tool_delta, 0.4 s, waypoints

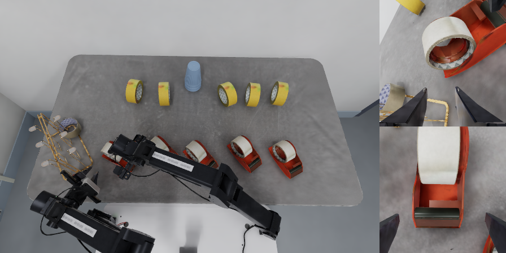R -227 816 243, -42 88 21, 44 -1 90, 88. L -357 806 184, 14 52 84, 52 69 -51, 28. Camera 907, 1 91 42, 100 -1 0

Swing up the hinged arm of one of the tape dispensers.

R498500505501499500500 L500500500500500500499
